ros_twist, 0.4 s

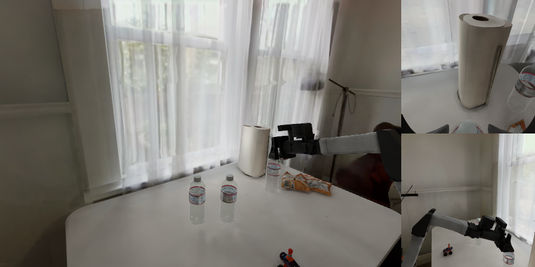R 567 -173 189, 90 -28 -34, -29 -96 1, 56. Camera 65 620 551, 79 -55 -28, -57 -82 1

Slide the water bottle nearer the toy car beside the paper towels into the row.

twist: {linear: {x: 0.000, y: 0.001, z: 0.000}, angular: {x: 0.00, y: 0.00, z: 0.00}}
gripper: {position: 0.056}
